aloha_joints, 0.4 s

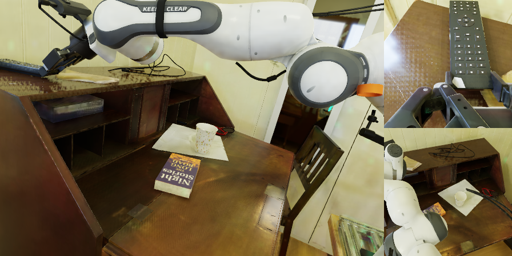R joints 9 58 -8 -45 26 149 155, 955 116 257, 71 22 -67, 30 -95 0, 52. Camera 349 596 410, 31 -89 -34, -90 -39 19
[0.164, 1.010, -0.132, -0.778, 0.450, 2.595, 2.706, 0.59]

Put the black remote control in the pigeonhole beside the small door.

[0.177, 0.920, -0.143, -0.861, 0.452, 2.591, 2.701, 0.13]
